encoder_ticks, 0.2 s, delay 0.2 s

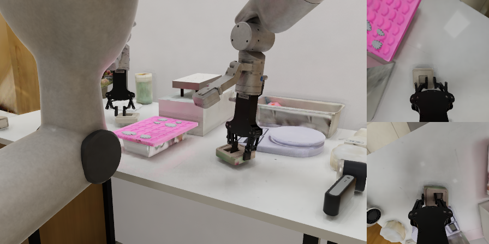R joints 91 60 -128 -114 -17 -13 57, 275 -231 32, -9 3 -100, 31 95 0, 31. L joints -92 40 128 -81 -9 -28 -57, 370 227 40, -23 -15 -96, -52 85 0, 18. Camera -434 -532 325, 81 52 -28, 54 -84 0
3087,2731,596,754,1854,1896,2692,31,996,2498,3507,1128,1942,1728,1402,18

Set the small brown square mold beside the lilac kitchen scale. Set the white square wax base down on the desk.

3077,2730,592,765,1845,1896,2680,5,1020,2491,3496,1144,1958,1724,1403,4
